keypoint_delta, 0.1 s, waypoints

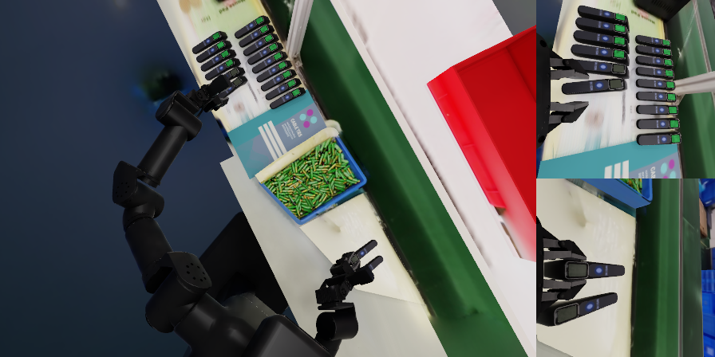R 316 1155 -243, 55 75 37, 54 1 -84, 33. L -175 1141 373, 36 84 41, 52 19 -83, 39. Camera 1215, 0 100 5, 100 0 0

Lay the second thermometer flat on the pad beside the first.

R501510498518501474483500529 L496504504502500501494498507
